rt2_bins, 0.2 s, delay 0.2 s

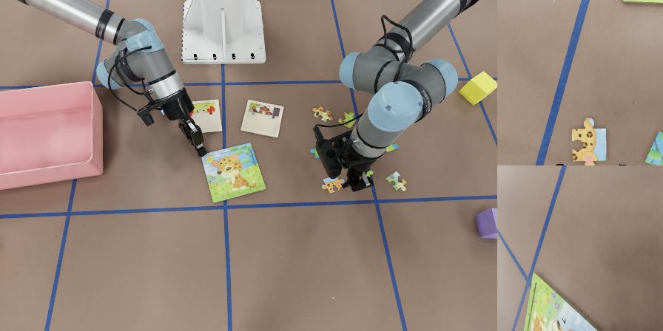R 443 -69 18, 60 38 -71, -60 -37 -71, 0. L 548 288 67, 0 0 -100, -96 -27 0, 53. Camera 849 2 815, -41 6 -91, 6 100 4

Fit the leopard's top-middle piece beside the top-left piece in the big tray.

0 128 128 128 128 128 128 255 126 129 115 128 128 128 100
